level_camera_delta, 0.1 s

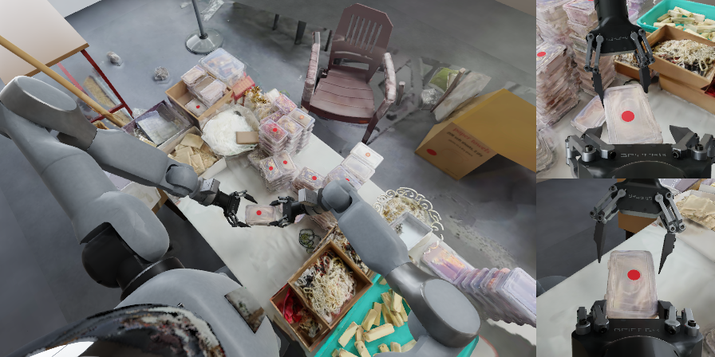R 3 889 258, -71 71 2, 2 -1 100, 64. L -52 879 255, 73 67 -17, -22 -1 -98, 92. Camera 1067, 0 91 42, 100 0 0

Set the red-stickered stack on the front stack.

R500500500500500500487 L502504502501500500501
